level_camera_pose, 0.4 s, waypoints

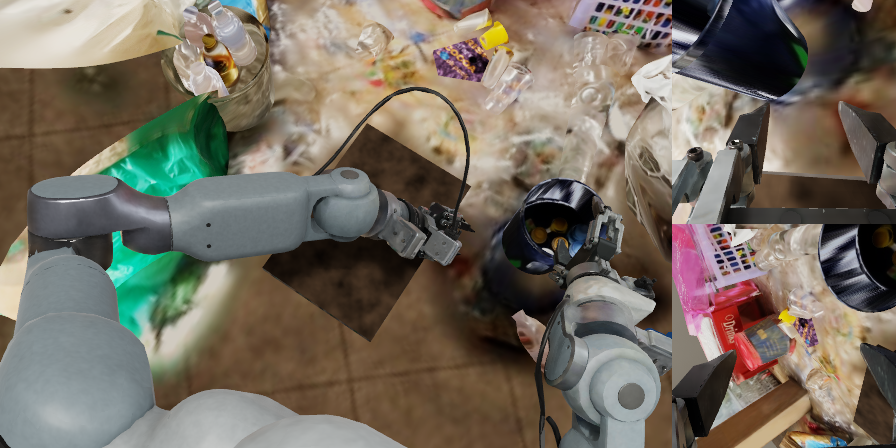R 347 828 253, 21 60 77, -34 79 -52, 84. L 223 1023 277, 71 70 1, -48 50 -73, 45. Camera 1189, 0 96 29, 100 0 0
R587707313521560577466579448084 L556756319571570501452550427045

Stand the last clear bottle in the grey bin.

R587707313521560578466579449084 L581778294566573483429553453046
